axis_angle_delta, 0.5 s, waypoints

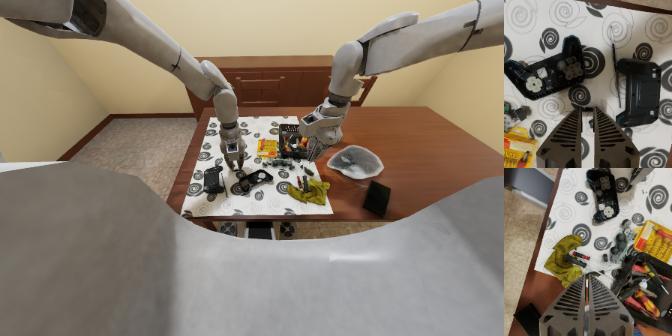R 167 -211 124, 0 0 -100, 94 34 0, 4. L 209 108 21, -1 -1 -100, -17 98 -1, 25. Base. Head 0 51. Camera -238 25 560, 64 1 -77, 0 -100 -1

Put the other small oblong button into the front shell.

right position: 0.0 0.0 0.0; rotation: -0.35 0.41 -0.84 0.1; gripper: 0.5
left position: 0.1 0.1 -0.5; rotation: 0.47 -0.45 0.76 0.3; gripper: 2.4
head: 0.0 -0.1
